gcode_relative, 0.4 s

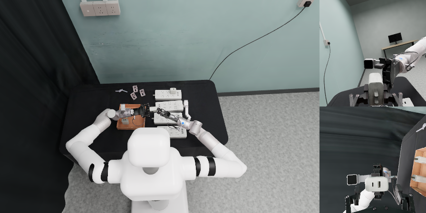R 407 -52 234, 48 87 10, 22 -1 -97, 69. L 419 3 237, -2 -98 21, -97 -3 -22, 27. Camera -197 -34 1317, 51 -2 -86, -5 -100 -1

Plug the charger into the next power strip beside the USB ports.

T1 G91 G1 X5.6 Y10.6 Z1.8 A0.0 B0.0 C0.0 S69.5
T2 G91 G1 X0.0 Y0.0 Z0.0 A0.0 B0.0 C0.0 S0.0
